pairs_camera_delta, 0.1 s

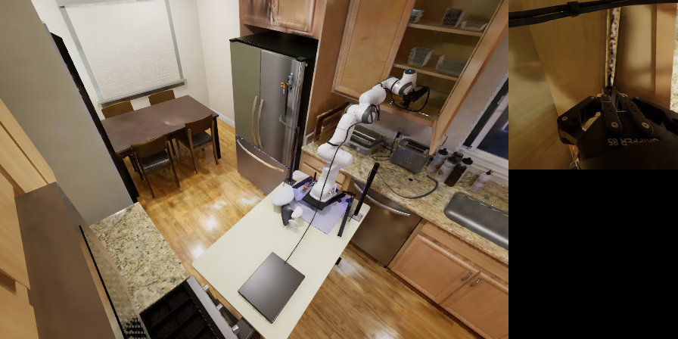R 1228 -507 1926, 41 51 75, -77 64 -2, 14. Camera 1382, 0 -76 -65

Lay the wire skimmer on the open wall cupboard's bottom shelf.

position x=+3 y=-4 z=-1 rotation rx=+0.1 ry=-0.6 rz=-1.5 grip=-14
